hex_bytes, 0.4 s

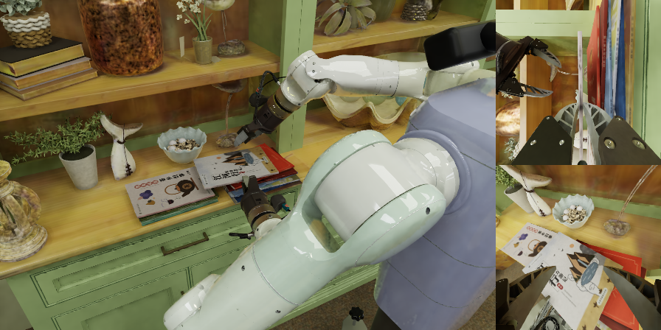R -4 536 935, -57 78 27, 59 15 80, 78. L -9 611 833, -28 -1 96, 1 100 1, 4. Camera 677, 0 56 83, 100 0 0

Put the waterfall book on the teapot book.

80080080080080080000026B88A7147F76F67F4FFF
